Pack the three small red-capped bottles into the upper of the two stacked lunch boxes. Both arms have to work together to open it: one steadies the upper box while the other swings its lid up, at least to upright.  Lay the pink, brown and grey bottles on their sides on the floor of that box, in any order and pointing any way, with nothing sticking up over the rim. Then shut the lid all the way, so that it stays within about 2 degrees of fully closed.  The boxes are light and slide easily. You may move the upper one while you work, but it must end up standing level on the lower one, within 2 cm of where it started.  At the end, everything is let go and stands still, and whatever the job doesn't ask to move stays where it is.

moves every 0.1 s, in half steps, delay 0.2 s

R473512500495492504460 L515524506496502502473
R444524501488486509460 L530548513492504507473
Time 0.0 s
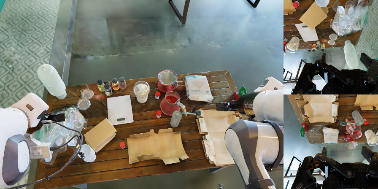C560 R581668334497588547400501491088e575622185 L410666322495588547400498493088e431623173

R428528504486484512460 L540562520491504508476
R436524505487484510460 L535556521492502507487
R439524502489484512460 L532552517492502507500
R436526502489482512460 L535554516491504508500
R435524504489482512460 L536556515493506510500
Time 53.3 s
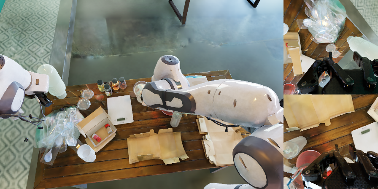C560 R507726359482598489403485520032e571602277 L388687353492597523429478567058e396604219

R524510565490522487500
R521512563490522487500
R518516563490520487500
R517518565491520488500
R516522566492520487500
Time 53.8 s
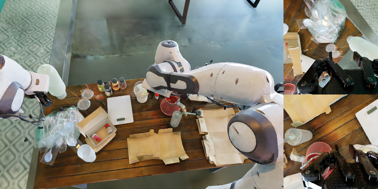C560 R514728375489598481409498541032e574611293 L388687353492597523429478567058e396604219

R511524563492518487500
R503516540496510492500
R504514535498508493500
R508514536496512492500
R506518542496512492500
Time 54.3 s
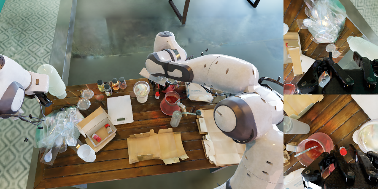C560 R517733388494597476416508554032e572623306 L388687353492597523429478567058e396604219

R501516526496506495500
R501508518499504494500
R503504520499506494500
R503512522498506496500
R504514518
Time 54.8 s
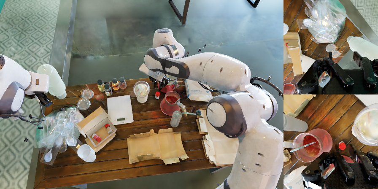C560 R518736395497596474421514560032e569629311 L388687353492597523429478567058e396604219

R502508517498504496500
R502506517499504494500
R501508516
R502510514500504497500
R503506510
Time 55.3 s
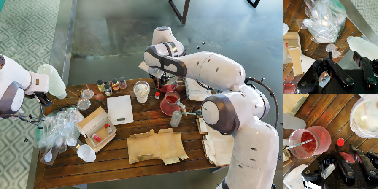C560 R518738399498596472424517562032e568634314 L388687353492597523429478567058e396604219

R501504506
hold
hold
hold
R504524495501500498506
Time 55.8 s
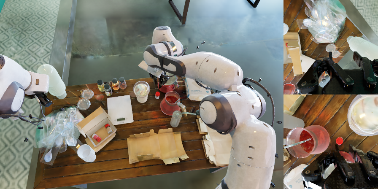C560 R518738400498596472425518563032e567636315 L388687353492597523429478567058e396604219

R503546490501500498506
R502558487500500500505
R500546490
R500530493
R500516497
R500516497
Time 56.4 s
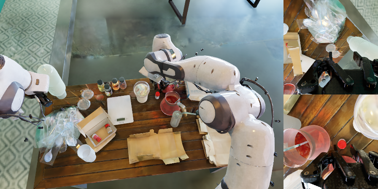C560 R519748397499596471425518563039e567638316 L388687353492597523429478567058e396604219

R500516497
R499520494
R500518497
R501516498
R501516498
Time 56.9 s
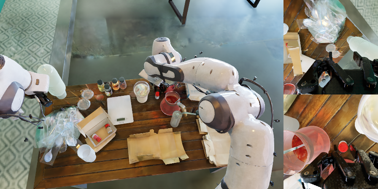C560 R519752396499596471425518563039e567638316 L388687353492597523429478567058e396604219

R500518497
R498510499
R499504502
hold
hold
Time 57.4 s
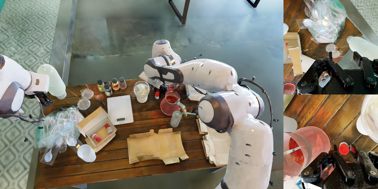C560 R519755395499596471425518563039e567639317 L388687353492597523429478567058e396604219

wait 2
R500502500501500498461
R500500500500500500461
R500500500500500500463
R500500500500500500473
R500500500500500500473
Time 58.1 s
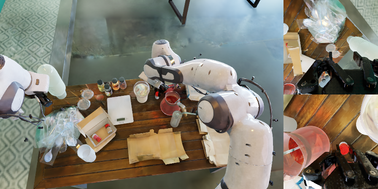C560 R519755395499596472425518563027e567639317 L388687353492597523429478567058e396604219

R500500500500500500473
R500462510
R501424523
R501400508503494502490
R498410486504490505490
R498448456508488509490
R499468444512484511490
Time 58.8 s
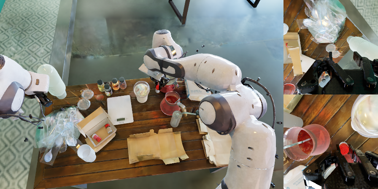C560 R519740398499596473423516561027e567633313 L388687353492597523429478567058e396604219

R500478433514482511490
R496476432513482510490
R493474435512482511490
R492478437513482512490
R490482436516482512490
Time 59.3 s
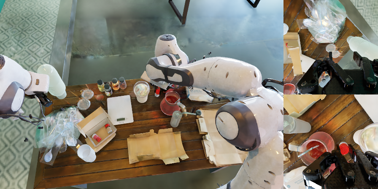C560 R517731384494598483413503549027e571615298 L388687353492597523429478567058e396604219

R486484432517480510490
R478486432517478508490
R479488435518478509490
R476492438518478509490
R478494436518478509490
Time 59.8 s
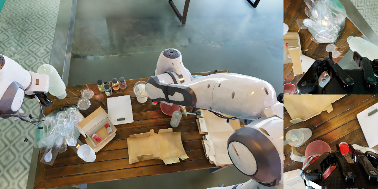C560 R513726368487599495405489531027e569603278 L388687353492597523429478567058e396604219

R471494439518478509490
R469494442520478510490
R465496444521478508490
R462496444521478505490
R457496448522476504490
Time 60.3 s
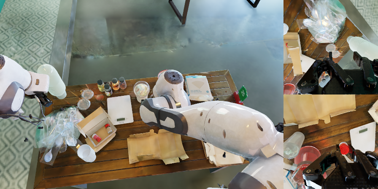C560 R505724352478597509403478507027e563597259 L388687353492597523429478567058e396604219

R456496452522476504490
R452498457522478504490
R451498459522480504490
R446498462523480502490
R446500462523480502490
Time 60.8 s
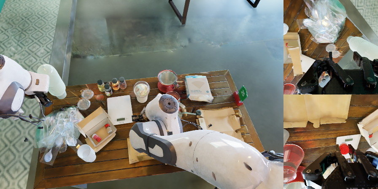C560 R493723340471593523405476480027e559597247 L388687353492597523429478567058e396604219

R443502465522480501490
R443504470522480501490
R441504476522482501490
R439506478522482501490
R438508479521482498490
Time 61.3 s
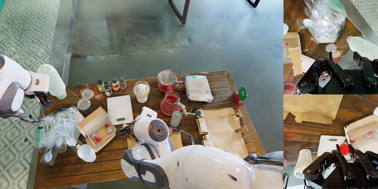C560 R477723330464586535411481458027e557597247 L388687353492597523429478567058e396604219

R431508479522482497490
R444508478517486498490e443516475
R442516477518486496490e436522472
R448514486517488498490
R458508493513492500490
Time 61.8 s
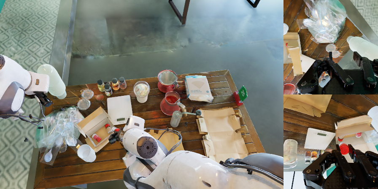C560 R464723326460581544418489444027e548600245 L388687353492597523429478567058e396604219

R478502496506496499490
R484502498506496499490
R481502496506494499490
R476504495506496499490
R484506498506498499490
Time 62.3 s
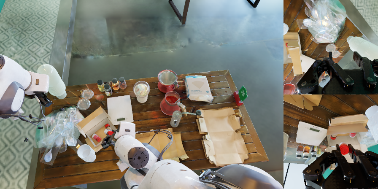C560 R456724324458577548422495438027e539603241 L388687353492597523429478567058e396604219

R486502499506496499490
R487504498506496499490
R487504498
R487504498503498500490
R491504498
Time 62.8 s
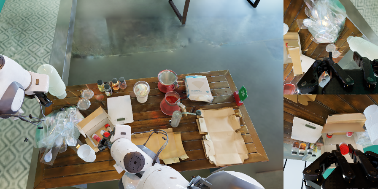C560 R452725323456575550424499435027e535606238 L388687353492597523429478567058e396604219

hold
hold
hold
hold
hold
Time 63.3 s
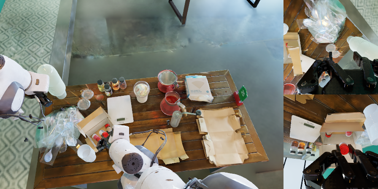C560 R450725323456574551424500435027e533607238 L388687353492597523429478567058e396604219

hold
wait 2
R490522513
R482546524
R487536525
R485528516
